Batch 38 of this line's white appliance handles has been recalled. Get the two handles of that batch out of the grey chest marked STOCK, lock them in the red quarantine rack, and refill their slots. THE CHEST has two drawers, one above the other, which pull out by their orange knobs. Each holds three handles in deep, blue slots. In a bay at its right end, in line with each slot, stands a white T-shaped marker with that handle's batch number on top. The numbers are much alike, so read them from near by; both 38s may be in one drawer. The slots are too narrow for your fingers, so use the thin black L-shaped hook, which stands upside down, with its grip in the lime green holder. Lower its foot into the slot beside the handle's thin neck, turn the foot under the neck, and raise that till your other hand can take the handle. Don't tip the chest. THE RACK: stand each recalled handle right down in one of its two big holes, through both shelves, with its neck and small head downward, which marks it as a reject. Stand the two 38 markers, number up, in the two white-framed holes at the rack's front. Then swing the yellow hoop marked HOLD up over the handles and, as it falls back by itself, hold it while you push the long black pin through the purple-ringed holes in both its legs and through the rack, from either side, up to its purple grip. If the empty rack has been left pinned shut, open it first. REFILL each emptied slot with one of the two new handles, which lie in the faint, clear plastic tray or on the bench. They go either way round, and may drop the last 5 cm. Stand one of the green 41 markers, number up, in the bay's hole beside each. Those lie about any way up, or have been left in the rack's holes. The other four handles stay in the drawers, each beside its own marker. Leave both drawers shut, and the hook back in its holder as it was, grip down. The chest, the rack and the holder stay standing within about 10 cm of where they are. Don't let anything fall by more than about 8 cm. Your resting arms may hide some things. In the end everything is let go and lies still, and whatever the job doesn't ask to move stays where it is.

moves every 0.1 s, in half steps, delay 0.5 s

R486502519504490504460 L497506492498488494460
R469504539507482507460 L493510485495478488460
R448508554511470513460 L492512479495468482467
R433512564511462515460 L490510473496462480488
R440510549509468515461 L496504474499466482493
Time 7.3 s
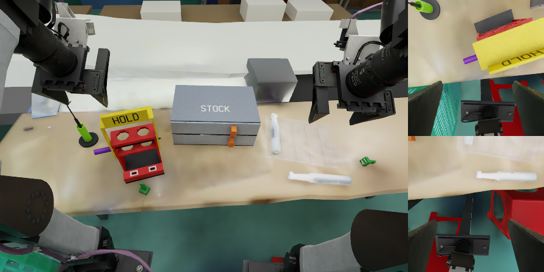C551 R573584331501588547600500497087 L438584341501588548600501496087

R434508546509466515481 L498500472500466480500
R428508548511464517500 L498500472500462478500
R433506540509466515500 L500500476499466482500
R429508538509464515500 L502502476498466480500
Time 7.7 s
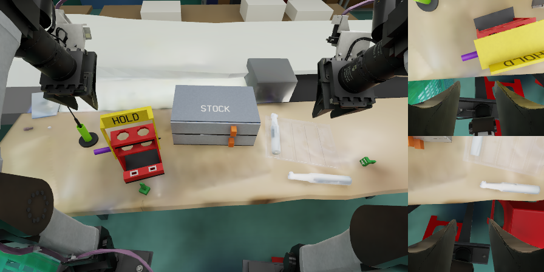C551 R569585339493585552600503507019 L436587340500590543600496507036

R421506543511462517500 L500504474498462478500
R431506534509466515500 L500502476499466482500
R426508530509464515500 L502500476499464482500
R418506533511462517500 L502502474498462480500
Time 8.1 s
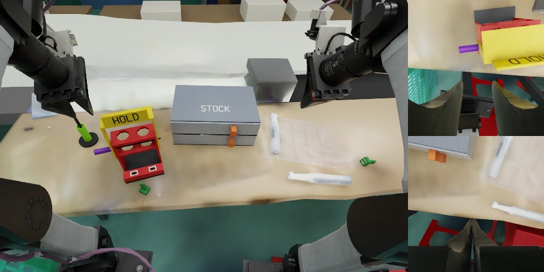C551 R561586346481582554597508521000 L435588337500591542597490522036

R428504524509466515500 L500502478500466482500
R421506521507464515500 L502502478500464480500
R416504523511462517500 L504502478498462480500
R425504518509466515500 L502500482500468482500
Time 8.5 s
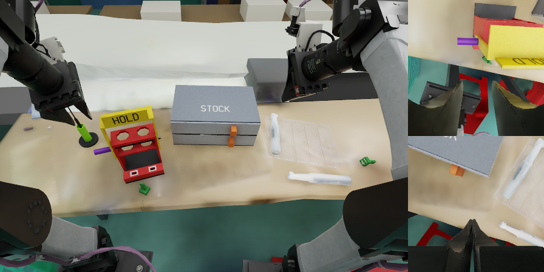C551 R552587353468577555592512537000 L434590334500592539591483538036

R421506513507464515500 L504500480499466482500
R415504515509460517500 L502502478498460480500
R427504510507466513500 L504500482499466484500
R422504504507464515500 L504502482500464482500
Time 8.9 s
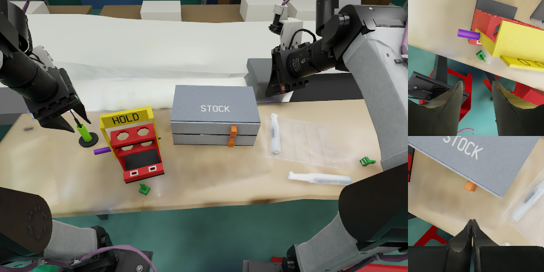C551 R542588358454571554584515552000 L433592331501593537581478554036

R412500505513460517500 L504504480498460480500
R426500500509466515500 L503500484501466484500
R421506495507464515500 L503500486500464482500
R415506497509460517500 L502502482498460480500
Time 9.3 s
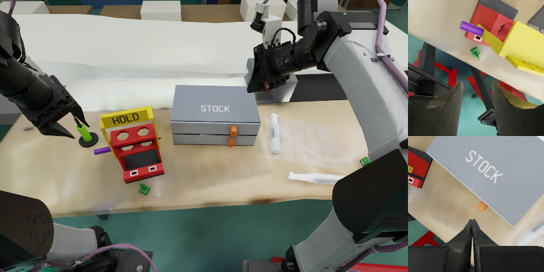C551 R531588362441564549573516566000 L433594328502594535569473567036

R427504494507466515500 L503500486499468484500
R423506486507464517500 L505502486499466482500
R416502485510460519500 L505504484498460480500
R430502484505466516500 L505502486499466484500
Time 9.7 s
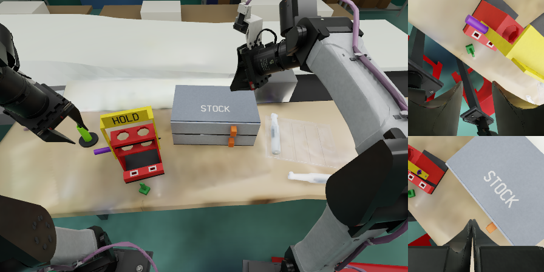C551 R520589364429556543560516579000 L432596325503594534553470579036

R424508478505464516500 L503504492499464484500
R418502479512460519500 L500512498499458482500
R405502468512454521500 L495524506498452478500
R401508462510450521500 L492528519498448478500
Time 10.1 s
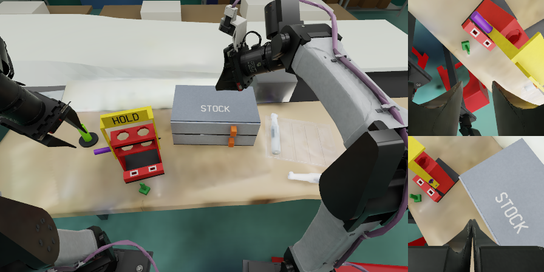C551 R509589365419548534545513588000 L432597323505595532535469588036

R406510458510450523500 L488536529498448478500
R410508453510450523500 L487542535496448478500
R438506459505462518500 L490530527497460482500
R445504460503468514500 L492532525497464484500
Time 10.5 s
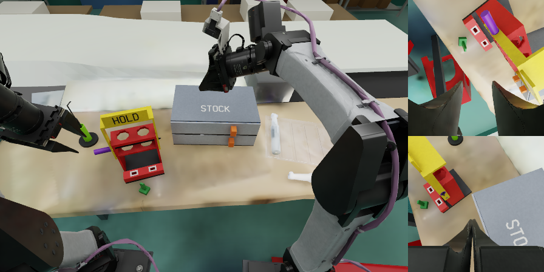C551 R499589363412541524530510595000 L432600322506595529519470593036

R449504466503472514500 L492532525499470488500
R447506466503474512500 L494536523497472488500
R453510468501476510500 L498532518497476488500
R468510475499482506500 L499520512499482490500
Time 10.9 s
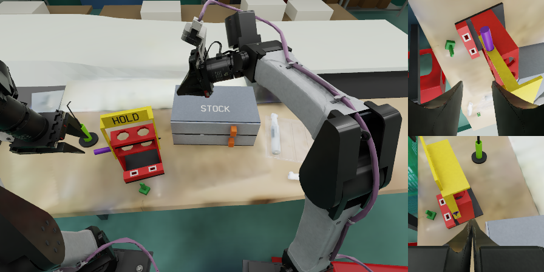C551 R484591358404529503505505600000 L430608326508596528492472596036

R472510480498488504500 L501516510499488492500
R473508484498490504500 L503516512501492494500
R473510484496492502500 L503518512500494496500
R473512484494492502500 L503516510
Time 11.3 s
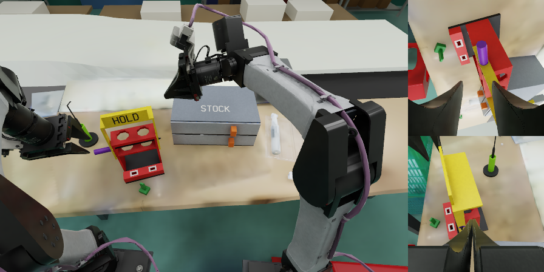C551 R477591355403524494494500600000 L428613330508595529478474594036

R475514486492494501500 L503516510
R475514486492494501500 L505518510
R477514488492496501500 L505516508
R483512489492496499500 L504510506
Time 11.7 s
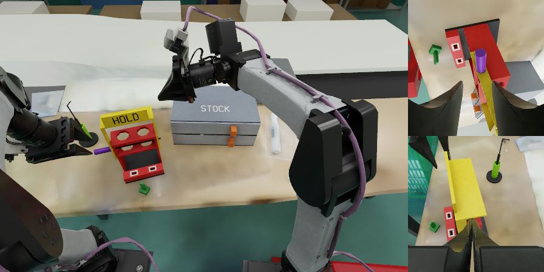C551 R474591354403522492491498600000 L428616331509595529473474593036

R489512491492496499500 L504504506
R491510493492498499500 L504502506
R491506493494498499500 L502502504
R491506493494498500500 L502502504
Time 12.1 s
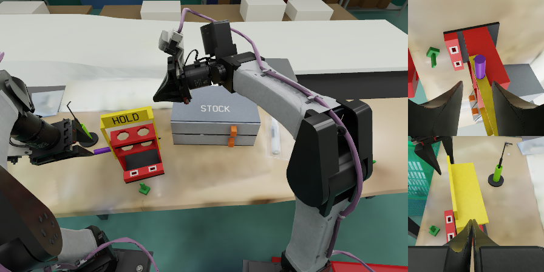C551 R471591353403521490489497599000 L428619331509595529472475593036

R492506495 L502502504
R496504496
R498506496
R500504496
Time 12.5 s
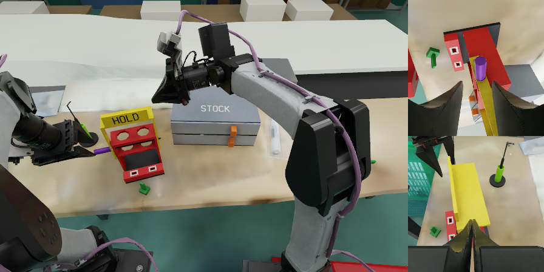C551 R471592353403521489489499599000 L428619332509595529472475593036

R500502498
hold
hold
hold
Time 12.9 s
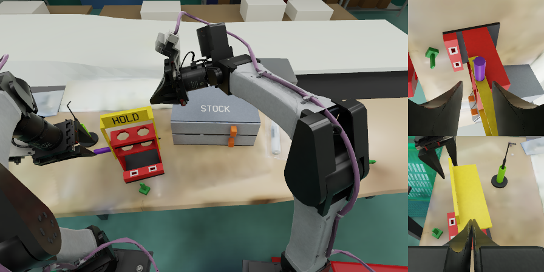C551 R470592352403521489489500599000 L429619332509595528472475593036

hold
hold
R490500499 L504500504504500500500
R480502498 L510502505508500501500
R473506494 L513508507506500501500
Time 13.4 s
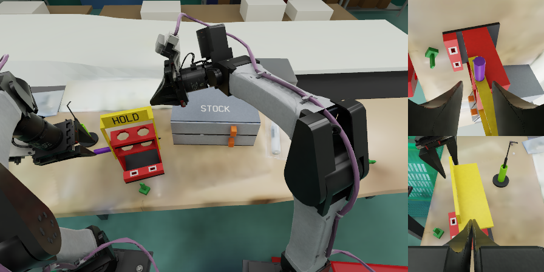C551 R470593352403521488488501599000 L429619332509595528472475593036

R472512496 L513508507
R478514500 L509512507
R484518501498504496500 L504516504500498500500
R488518503498504496500 L502516502
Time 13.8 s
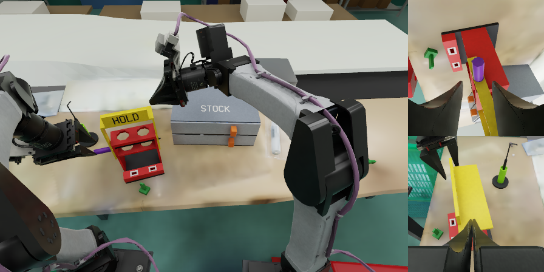C551 R469592352403520488488500599000 L429620333509595529472474592036

R494516500498506496500 L500514502
R500518498498506496500 L500516502
R504514498498506496500 L500516502
R505504494502506498500 L500510500
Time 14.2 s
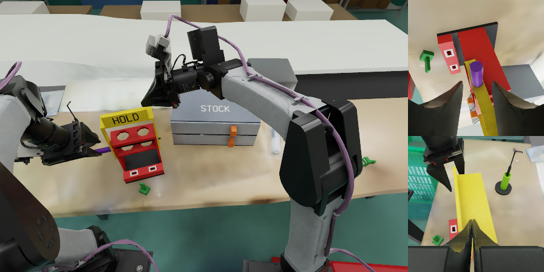C551 R464593350403519485485500599000 L431623334509595531473473592036

R507494491504506498500 L500506498
R507488489504506498500
R507476493506506500500
R507472493506506501500
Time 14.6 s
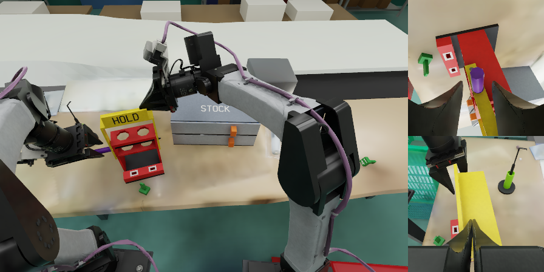C551 R463596349403520485485502599000 L431626335509595531472472592036

R506472496506506501500
R506472498506506501500
R506472498506506500500
R506472498506504501500
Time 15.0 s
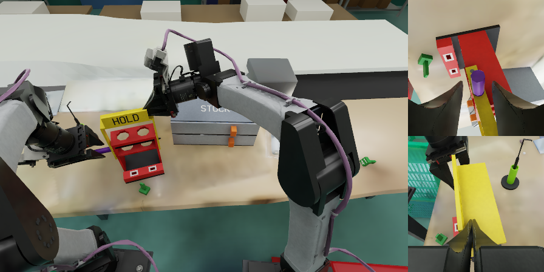C551 R463600348403521484485504599000 L431626335510595531472473592036

R506474498506504501500
R504482498
R502494500
hold
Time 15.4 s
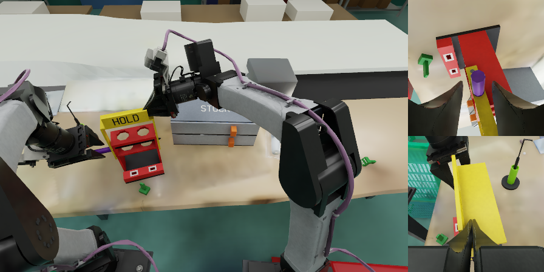C551 R463599348403521485485504599000 L431627335510595531472473592036

R500506500
hold
hold
hold
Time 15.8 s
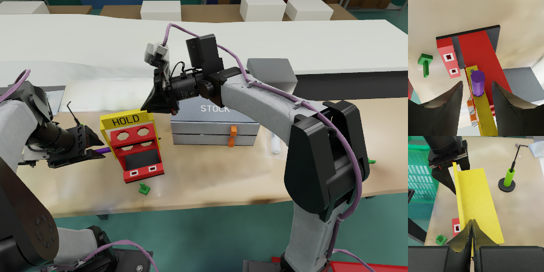C551 R464595347403520487487501599000 L431627335510595531472473592036

hold
L498500500500500498464
L498500500500500498464
L500498500500500500485
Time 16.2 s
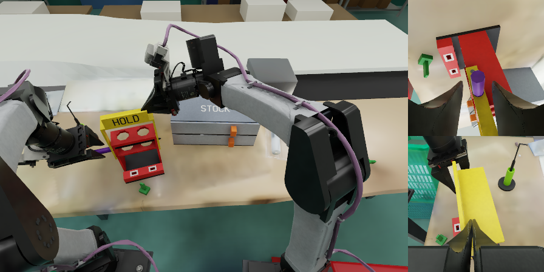C551 R464596347403521488488501599000 L431627335510595531472473592036

L500498500500500498485
L500498500500500498485
L484488505504498502490
L471478508506498503490
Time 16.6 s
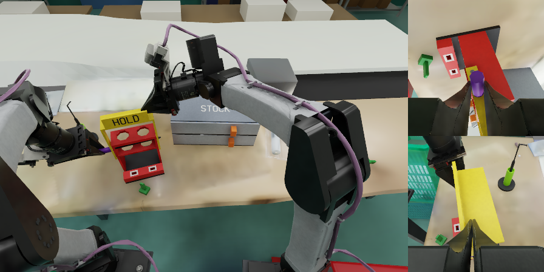C551 R464596348403521488488501599000 L431627335509595531472473592015

L464478507506498503490
L460478505506500503490
L462480503506500503490
L460480503506500503490
L448480498506502505490
L435480493506502505490
L425480490506502505490
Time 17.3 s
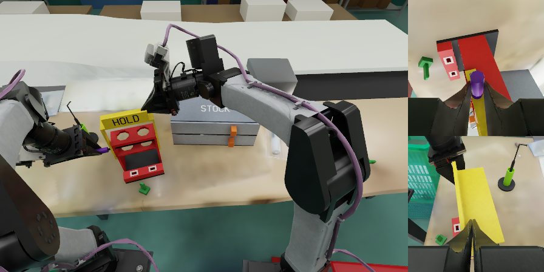C551 R464596348403521488488501599000 L428627335509595531471473592015

L423480490506504505490
L423478490508506505490
L423478490508506505490
L425478490508506505490
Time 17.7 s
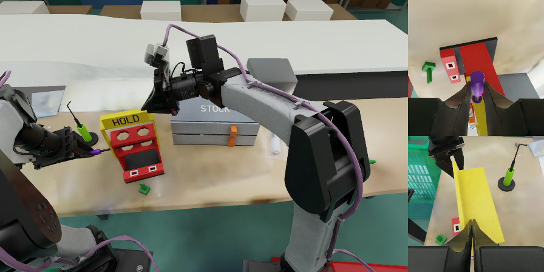C551 R464596348403521488488501599000 L423627333508595530470474592015

L425480488508506505490
L427480490508506505490
L433480490508506505490
L447480494508506505490
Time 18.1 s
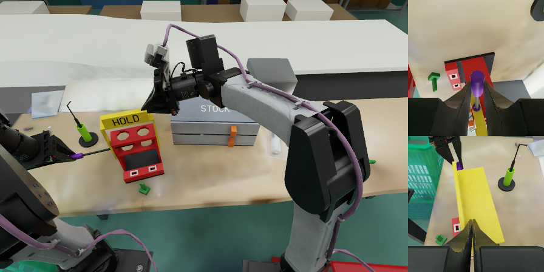C551 R464596348403521488488501599000 L410627329507595529469474592015

L455480496506504503490
L464482497506504503490
L464484497506504503490
L470484499506504503490
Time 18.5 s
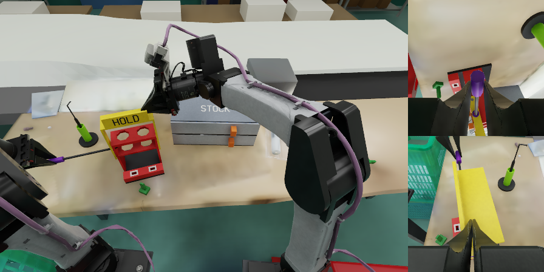C551 R464596348403521488488501599000 L398627326506595530470473592015

L482488500504504502490
L494492500504504498490
L500496500
L502498500502504496490
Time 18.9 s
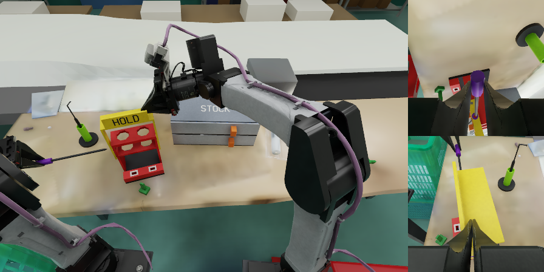C551 R464596348403521488488501599000 L393626324506595530470473591015

L502500500
hold
hold
hold
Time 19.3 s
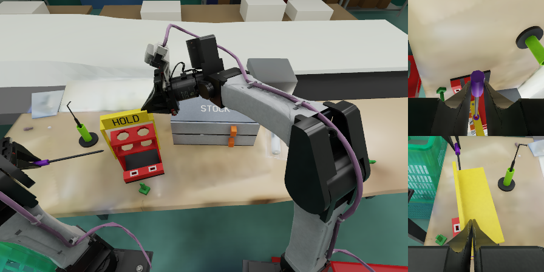C551 R464596348403521488488501599000 L392627324506595530471473592015

hold
L500496500
L498494500
L496494500
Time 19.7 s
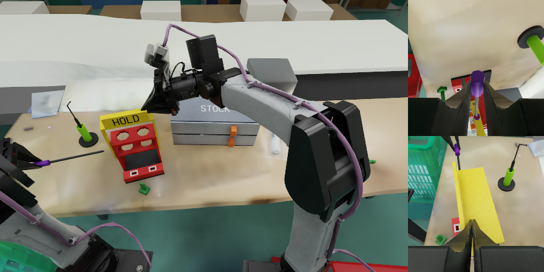C551 R464596348403521488488501599000 L392627324507595530471474592015

L496496502
L496496502
L496496502
L496496502
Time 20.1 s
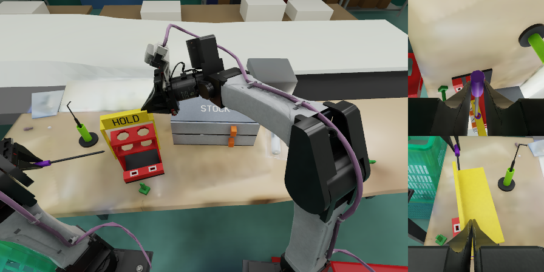C551 R464596348403521488488501599000 L393627323509595530472474592015

L496496500
hold
hold
hold
hold
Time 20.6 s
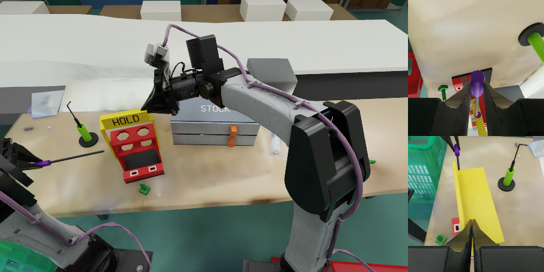C551 R464596347403521488488501599000 L393627324509595530472473592015

R497504510 L492516505494510500490
R494510521 L485530507486520501490
R489514533 L479546510478532502490
R486518545 L479554508472540504490
R485514555 L477556510471546508490
R487508559 L475556508471548510490
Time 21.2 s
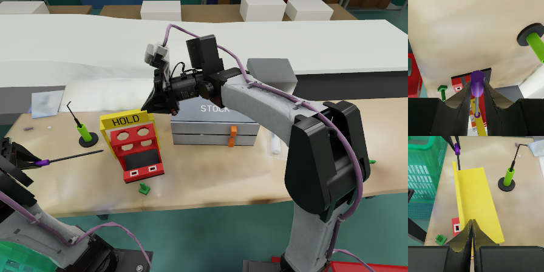C551 R464596347403520487487501599000 L392627324509595530472473592015

R487508561 L476566504471546510490
R487512561 L478574502473542508490
R489516561 L486578497481530508490
R493522563 L490576497487518507490
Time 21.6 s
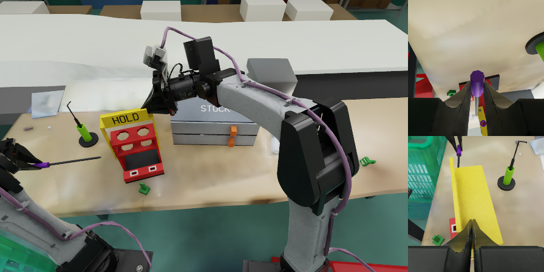C551 R462599350403521486487503599000 L388633326514597521484482597015

R495524563 L498558494491512507490
R497528562 L513552487490508501490
R497532560 L517548487490506499490
R497534556 L517544489490506499490
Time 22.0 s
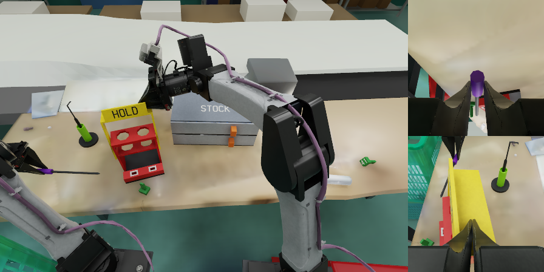C551 R458601358403521485486503599000 L384646328516599504506495600015

R499538554 L517534489490506499490
R498542550504500500500 L517526489492506499490
R498542548 L517522491492504499490
R498542542 L517520491492504499490
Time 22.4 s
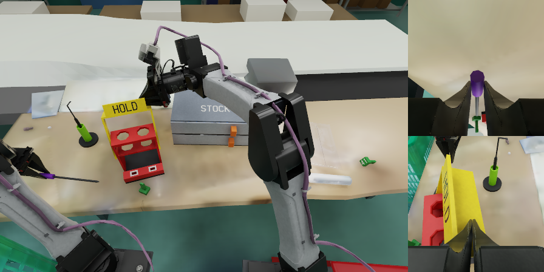C551 R456606365403520486486503599000 L382652329513599504509495599015

R499536536 L517520491492504499490
R502532530 L517520491492504499490
R504528526 L513516493494504499490
R504524522 L508510495
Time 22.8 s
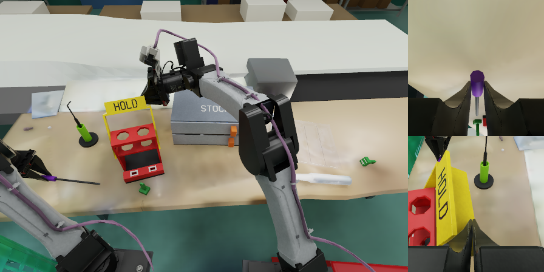C551 R454610371403521486486502599000 L382654328513599504509495599015

R503520518 L502504498
R503520518
R504520520
R504522522
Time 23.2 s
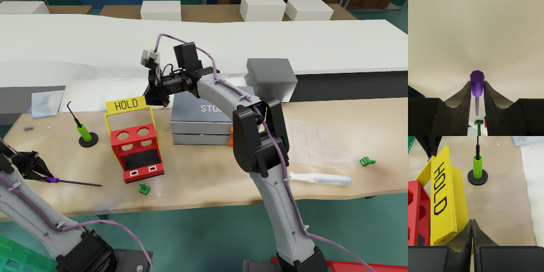C551 R453615375403521487487501599000 L384655327514599501511497599015

R504518520
R503514516
R503508514
R503506512
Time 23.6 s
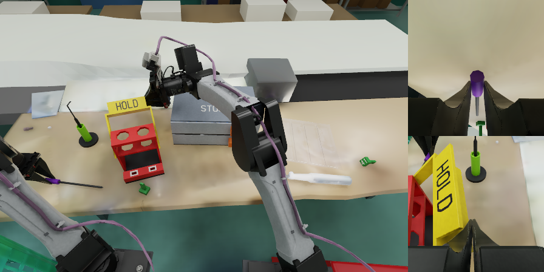C551 R454618376403521487487501599000 L384656327514599500511498599015

R503506512
R503506512
R503504512
R503500508
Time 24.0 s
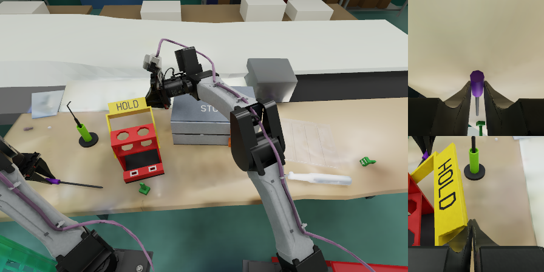C551 R454619377403521487487502599000 L384656327514599500512498599015

R502494504
R502494502
R500494502
hold
hold
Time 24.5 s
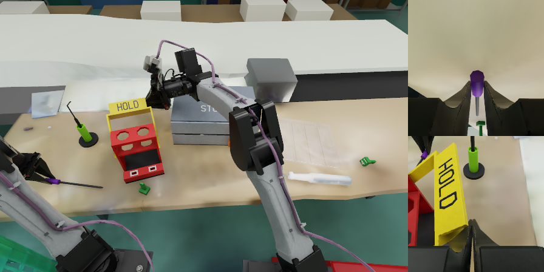C551 R453621378403521486487502599000 L384656327514599500512498599015

hold
hold
hold
L500500500500500500521
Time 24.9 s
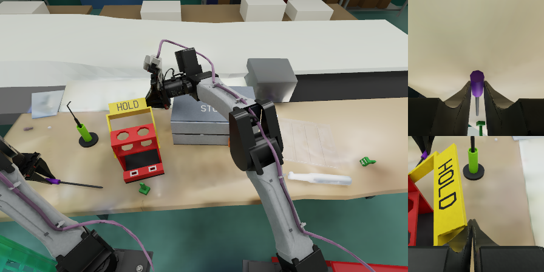C551 R453620378403521486486500599000 L384656327514599500512498599015

L500500500500500500521
L500500502500500500517
hold
hold
hold
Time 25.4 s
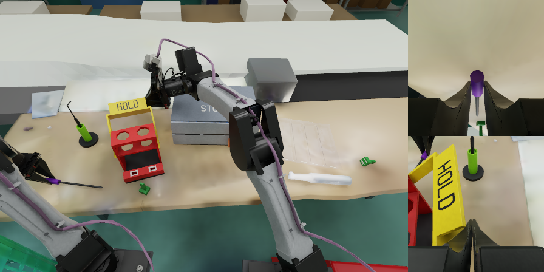C551 R453620378403520486486500599000 L384656327514599500512498599017

R500510506 L491470507504500506500
R499516512 L481442514507500509500
R499518512 L475434516509500513500
R501522514 L477424516509500513500
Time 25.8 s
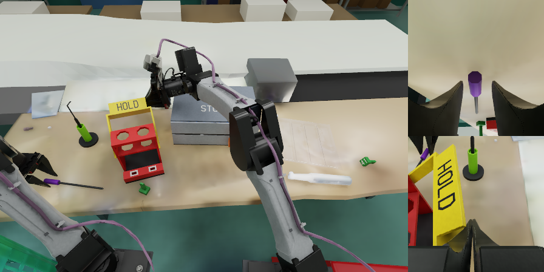C551 R453620378403521486486501599000 L384656327514599500512499599036

R505522518 L487418509507500511500
R535510513500502500500 L496444500503500508500
R565502509498502498500 L504474496500500504500
R579494509495512492540 L505486494
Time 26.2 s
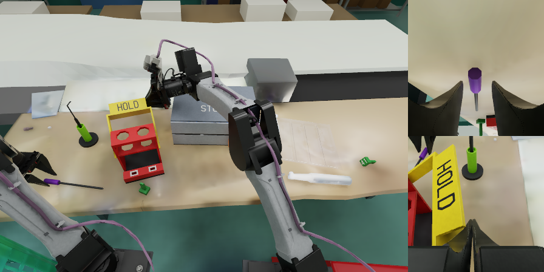C551 R453621379403521486486501599000 L384654328514599500512499599036

R575468510501520490540 L503486494
R563458505503530484528 L503486494
R543462488496534480500 L503486494
R531460487498542478500 L503486494
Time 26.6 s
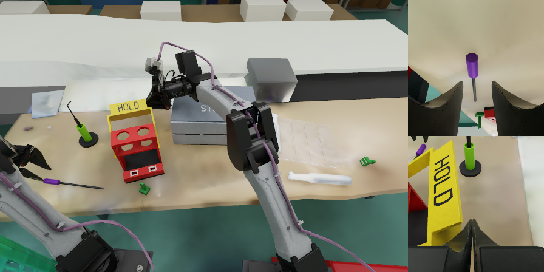C551 R455625381403521486486503599000 L383648328513599500512498599036

R533454491502550478500 L503486494
R539452487500554478500 L501488494
R545452482500556480500 L502488496
R554460479500556482500 L502490496
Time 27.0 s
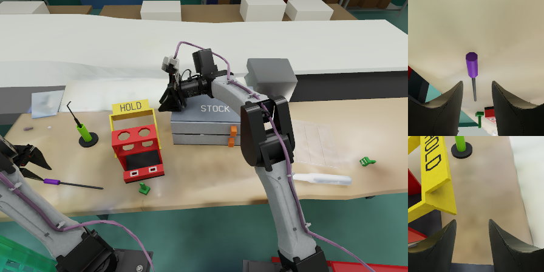C551 R467625383404527496497505600040 L383648328513599500512498599036

R560470477499558482500 L502496498
R568478474499560486500
R572480470499560488500
R577484465499560490500
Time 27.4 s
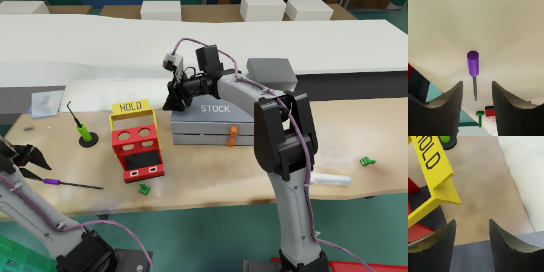C551 R473621381409538516519505598040 L383648328513599500512499599036

R579484463501562492500
R583488459503562494500
R587492457504562496500
R566494470502546498500
